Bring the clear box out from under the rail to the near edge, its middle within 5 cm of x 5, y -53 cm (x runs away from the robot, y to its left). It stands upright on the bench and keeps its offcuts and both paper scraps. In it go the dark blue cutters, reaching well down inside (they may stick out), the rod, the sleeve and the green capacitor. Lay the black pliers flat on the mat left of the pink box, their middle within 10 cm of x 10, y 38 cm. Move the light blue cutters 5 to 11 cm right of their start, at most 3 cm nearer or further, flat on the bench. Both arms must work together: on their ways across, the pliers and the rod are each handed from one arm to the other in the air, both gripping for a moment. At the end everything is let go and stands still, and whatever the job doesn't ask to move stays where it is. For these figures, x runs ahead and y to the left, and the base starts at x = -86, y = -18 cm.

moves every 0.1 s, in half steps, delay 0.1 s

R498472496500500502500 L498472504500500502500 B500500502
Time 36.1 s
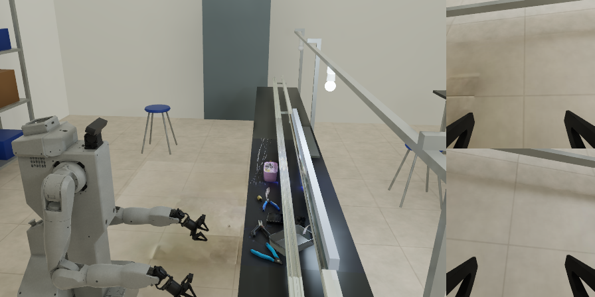C520 R466820619578562488497485401089e315790635 L475820764579561502492514401089e323790765 E500522

R492446500502500504500 L494444502498500504500
R490410499504500506500 L494406508498500506500
R492390492504500506500 L495386510498500506500
R493380488504500506500 L497378510
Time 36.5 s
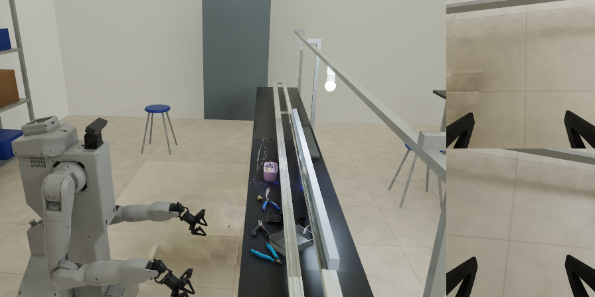C520 R463807618574566488496486401089e316788632 L472806766575566503492514401089e324789768 E500522

R498422496 L500420504498502502500
R489418489500498508500e515402251 L496422504496502508500e554402767
R483400487501498512500e533384222 L489402511499500514500e581378820
R479366483501498514500e552362202 L483364519499500518500e605350846
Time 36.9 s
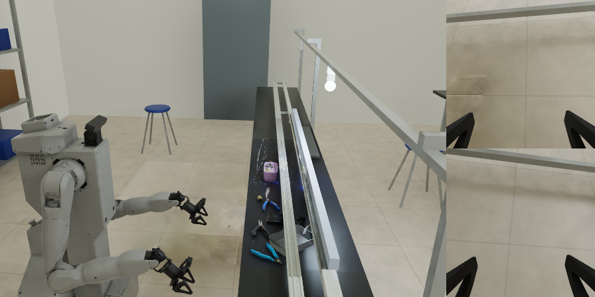C520 R464796617575566489495489401089e318783619 L474795766576565501492511401089e328785775 E500522

R472330476501500518500e568332195 L478322531501498522500e625316851
R473344478499498516500e564334224 L474340534503498522500e620314823
R462330474499498522500e572312229 L462326534504500528500e627288817
R459362478499498522500e562318256 L456358531506500530500e613292788
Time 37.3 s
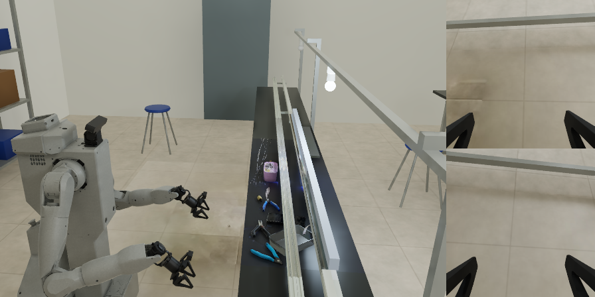C520 R465784615575566490495491401089e322776600 L476783766578563500493509401089e334779795 E500522

R453344477500500526500e565314276 L448338539506498534500e616284768
R455368477497500524500e556322302 L448360541508498534500e603290740
R454346473497500524500e554310324 L447336547508498536500e605234744
R456374475497500522500e541324351 L446364543510498531500e591240721
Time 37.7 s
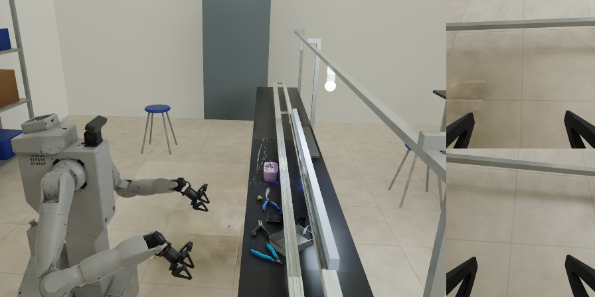C520 R463770614571570492496492400089e328760579 L476769766575566498491507401089e344765815 E500522

R458356472499500522500e548272333 L445344551508496534500e607142746
R467388476497500516500e540300357 L449370553510494531500e591168717
R464372472499502518500e545238347 L446350567508492534500e589124709
R468394472499504514500e534266372 L447368579510488531500e567154682
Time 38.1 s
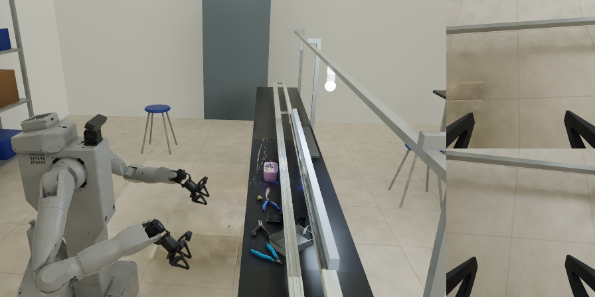C520 R461757614567574493498493400089e334742564 L476758761573568494485506401089e353748829 E500522

R472410470499504512500e524292394 L447386589508484530500e548182661
R474426466499506510500e515320413 L446406597508480530500e531208642
R472398460499508512500e511304419 L444376608508478532500e522188635
R476412463501508510500e506334436 L448388609506476528500e511214618
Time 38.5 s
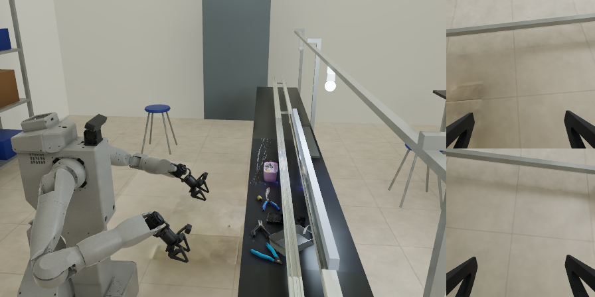C520 R459749614564576493499492400089e338724554 L475750759570571493482507402089e361732838 E500522

R480426467500506506500e503364450 L450402609506476526500e500246604
R480402465500506508500e503352450 L451376613504476528500e494232601
R482422473502506506500e502378460 L452394609504476526500e489258587
R487434481502504504500e502402470 L456406601501476522500e483284577
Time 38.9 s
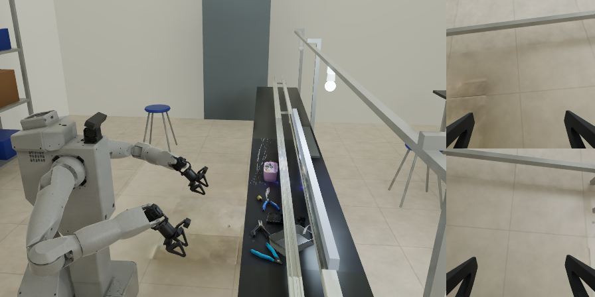C520 R458741610562578492497492400089e339709549 L473742761568574494482509402089e364716844 E500522

R485402479504504506500e498378468 L454370605500476526500e478256573
R487412481502504506500e500388472 L460374603499476522500e474276568
R489422481502504504500e499402476 L460386599499476520500e470294560
R489436485e497416480 L462398596497476520500e467312556
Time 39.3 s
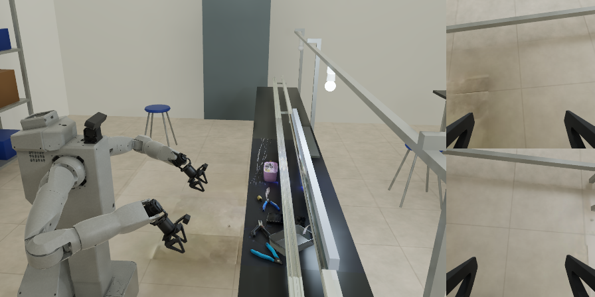C520 R457736610561579492497492400089e340701547 L472738762565575495482509402089e366707847 E500522

R485400481504504506500e493394478 L460360599497476522500e461286552
R487410483504504506500e493398482 L462368594497476520500e461304548
R489418485504504504500e493408484 L463376590495478518500e459322545
R491430485e493424486 L465388586495478516500e456342541
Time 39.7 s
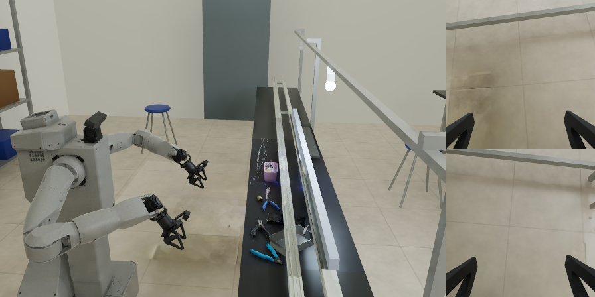C520 R456730609559580492497492400089e340694546 L471733764563578497482510402089e367698849 E500522

R487404481504504504500e489406487 L465360588495478518500e452320537
R487422487504502506500e491416488 L467378582495480516500e454342533
R485386485504502508500e489380491 L465346580493484514500e446348535
R491436490504502502500e492406492 L470398570493482514500e456370529
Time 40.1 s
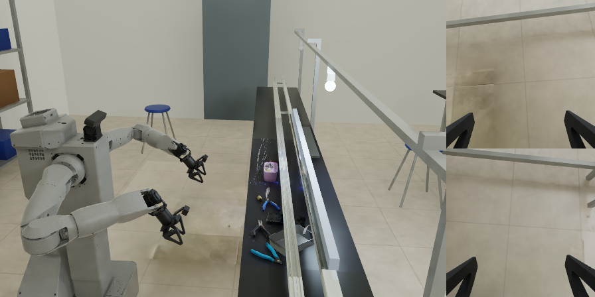C520 R456724608558581492496493400089e340686545 L470727767561579498484510402089e367688850 E500522

R487398485504502506500e488396493 L470358572493482516500e450352529
R487408485504502506500e486394493 L472368566493482514500e455350525
R485372479504504508500e482376493 L470340568493488510500e446358527
R491432487504502504500e486410495 L475404558493484512500e461386520
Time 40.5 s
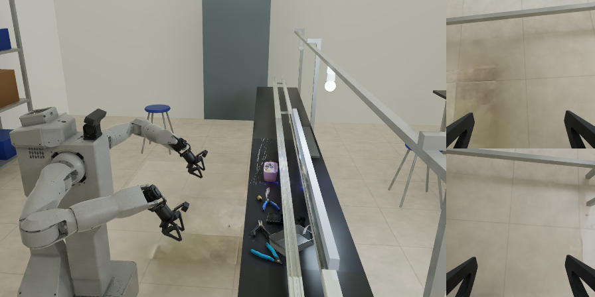C520 R455717608557582492496493400089e340678545 L469718770559581499486509401089e365678852 E500522

R487404483504504506500e484408495 L475380558493488510500e455384521
R485426483504504506500e484416495 L477400551493486514500e463386516
R483394481506504508500e480402495 L479372549492492508500e457396519
R487408485504502506500e484414495 L482392541494492508500e465404514
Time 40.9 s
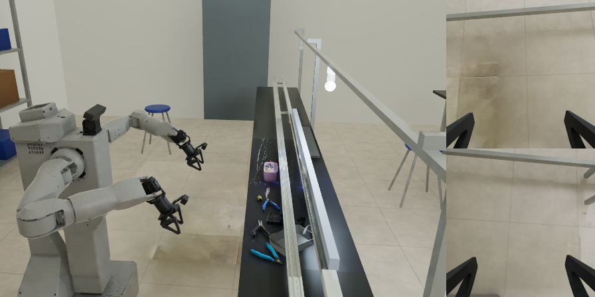C520 R454710607555583493496494400089e339669544 L467709773556583500487508401089e363667853 E500522

R491436490e488430497 L488422533495490510500e479412509
R491416489504500504500 L492412529496496504500e477432509
R490454493502500508500 L495434516498498502500
R494472498 L496462504498494508500
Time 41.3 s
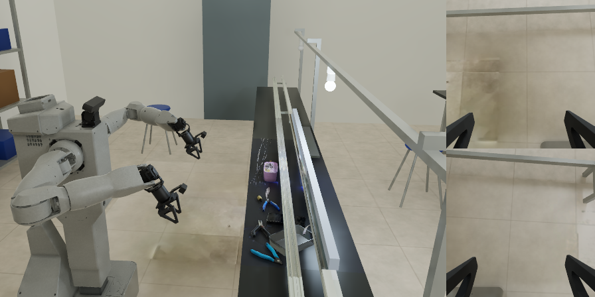C520 R452696605552585495496496400089e337656544 L466691778555584499490506401089e359653854 E500522

R494444496502500504500 L492452508498500504500
R490456501502500506500 L492456504498500506500
R496470500 L496466502499494510500
R494442494502500506500 L496440506498500502500
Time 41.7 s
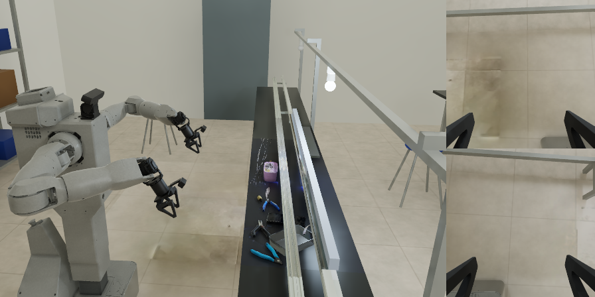C520 R451689604552585494496496400089e336648543 L465687779552585500490506401089e359645855 E500522

R490454499504500508500 L494448506498500504500
R496468500 L496464500499494510500e502452500
R494442496500500504500 L496442506498500502500e494456502
R488454499502500506500e496452500 L492460506498500506500
